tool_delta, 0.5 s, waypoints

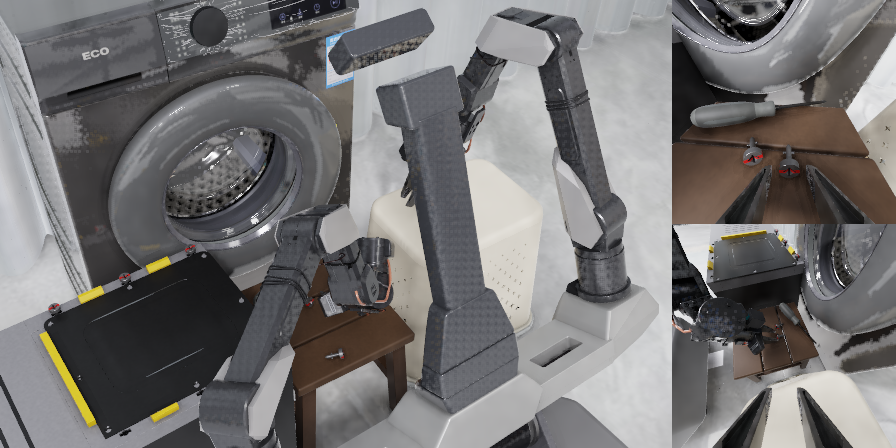R 139 1001 1175, -45 88 -13, -27 0 96, 19. L -7 1192 1093, -42 69 59, 81 0 59, 27. Camera 1467, 0 67 74, 100 0 0

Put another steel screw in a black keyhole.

R500500500500500500500 L501499505500499500473
